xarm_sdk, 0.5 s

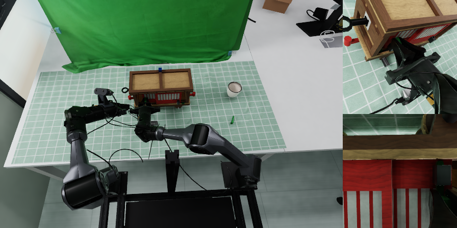R 368 146 112, 95 1 -33, -2 100 -1, 10. L 263 213 235, 51 -62 -60, -42 -79 45, 0. Camera -170 45 951, 48 -3 -88, -5 -100 1
right.set_servo_cartesian([367.6, 145.8, 111.7, -177.8, 71.0, -176.8])
right.set_gripper_position(82)
left.set_servo_cartesian([262.8, 212.9, 234.9, 143.1, -41.5, -1.8])
left.set_gripper_position(0)

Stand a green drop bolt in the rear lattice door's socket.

right.set_servo_cartesian([367.4, 147.0, 111.7, -178.4, 70.5, -177.3])
right.set_gripper_position(196)
left.set_servo_cartesian([262.6, 212.7, 234.9, 143.0, -41.5, -1.7])
